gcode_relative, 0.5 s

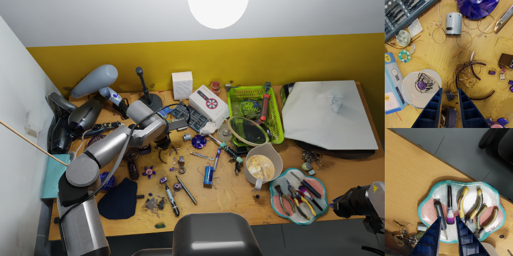R 234 -508 116, 12 8 -99, -56 83 0, 20. L 515 106 70, 18 -15 -97, -93 -35 -12, 21. Camera 73 17 1111, 43 -2 -90, -3 -100 1

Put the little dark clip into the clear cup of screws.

T1 G91 G1 X0.0 Y0.0 Z0.0 A0.0 B0.0 C0.0 S19.5
T2 G91 G1 X-14.1 Y-7.9 Z-9.8 A-0.7 B1.4 C-1.7 S19.6
